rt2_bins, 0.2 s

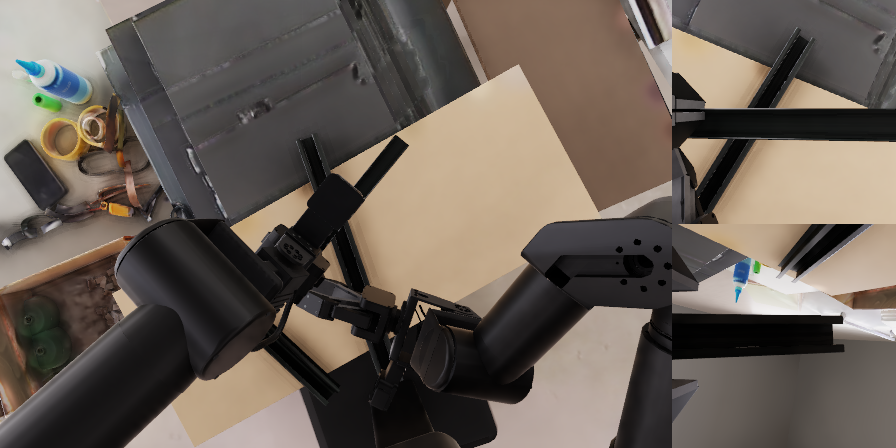R 321 44 172, 60 79 -10, -6 17 98, 66. L 384 24 207, 10 -17 -98, -85 -52 0, 3. Camera 401 -39 910, 0 2 -100, -33 -94 -2

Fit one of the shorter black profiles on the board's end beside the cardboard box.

0 115 121 129 128 136 131 93 128 128 128 128 128 128 255
